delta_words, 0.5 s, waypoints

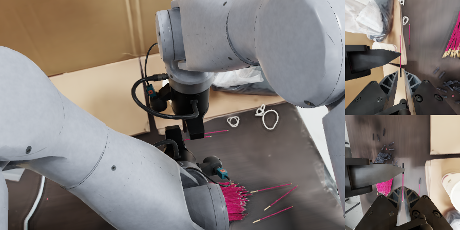R 37 747 294, 5 96 -29, -15 29 95, 1. L -7 751 276, -11 71 70, 12 71 -70, 12. Camera 845, 0 91 41, 100 0 0

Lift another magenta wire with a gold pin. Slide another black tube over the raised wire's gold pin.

R right 23 down 19 away 13 tipaway 6 tipleft 1 close 1 L left 32 up 5 near 17 tipaway 0 close 1
